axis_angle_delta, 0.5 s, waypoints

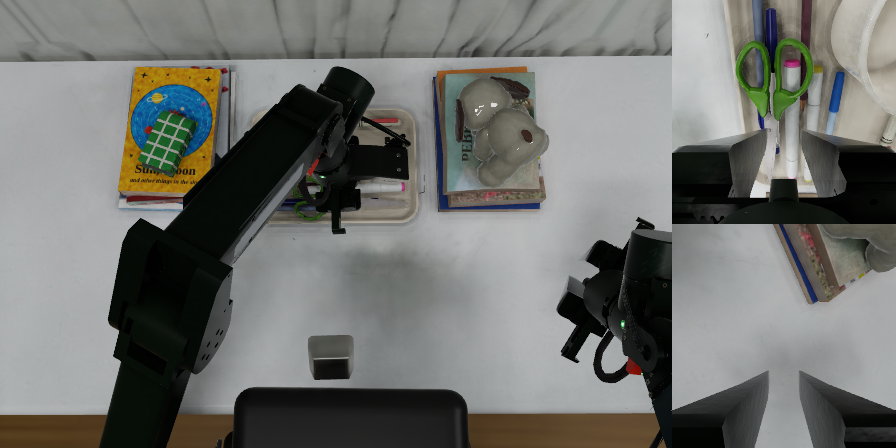R 290 -277 138, 45 -2 -89, 81 -42 42, 22. L 424 13 40, 1 -18 -98, 100 4 0, 31. Camera 156 9 843, 26 2 -97, 2 -100 -1

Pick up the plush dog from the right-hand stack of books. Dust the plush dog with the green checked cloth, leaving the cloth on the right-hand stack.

right position: 3.3 0.8 0.3; rotation: 0.95 -0.28 -0.16 11.9; gripper: 6.3
left position: -0.2 0.3 3.2; rotation: -0.84 0.23 0.49 1.0; gripper: 3.6
